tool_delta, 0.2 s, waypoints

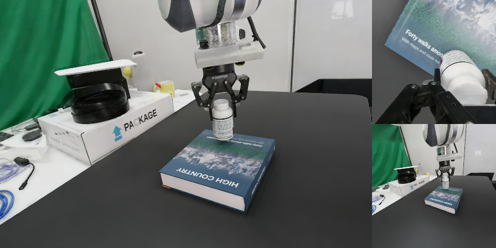R 65 230 552, 1 100 1, -100 1 -4, 56. Camera 354, -5 40 91, 99 13 0

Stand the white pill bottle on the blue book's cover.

R536511488498502501460
